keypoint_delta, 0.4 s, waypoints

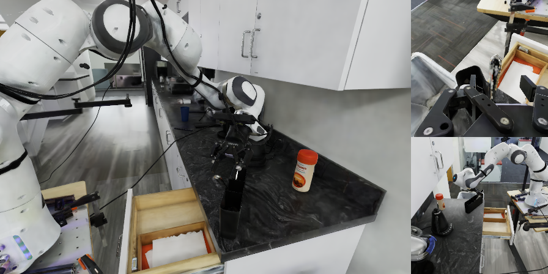R 62 342 553, -39 66 -65, -79 12 60, 70. Camera 522, 1 37 93, 100 -2 0

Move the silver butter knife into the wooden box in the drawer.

R499530490493504510514503496
